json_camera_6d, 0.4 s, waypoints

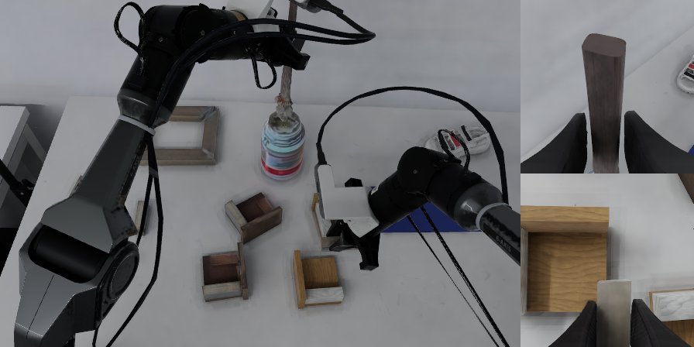R 126 109 754, -41 50 76, -6 -85 52, 16. L 42 -191 667, 59 -19 79, 72 57 -40, 19. Camera 762, 0 -56 -83
{"right": {"position": [0.126, 0.109, 0.754], "rotation": [-0.909, -0.168, -0.381, -0.061, -0.851, 0.521], "gripper": 0.016}, "left": {"position": [0.042, -0.191, 0.667], "rotation": [0.371, -0.801, -0.470, 0.719, 0.568, -0.400], "gripper": 0.019}}

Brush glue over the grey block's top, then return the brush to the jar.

{"right": {"position": [0.113, 0.124, 0.741], "rotation": [-0.885, -0.228, -0.407, -0.058, -0.812, 0.580], "gripper": 0.000}, "left": {"position": [0.038, -0.200, 0.668], "rotation": [0.346, -0.761, -0.549, 0.745, 0.578, -0.332], "gripper": 0.000}}
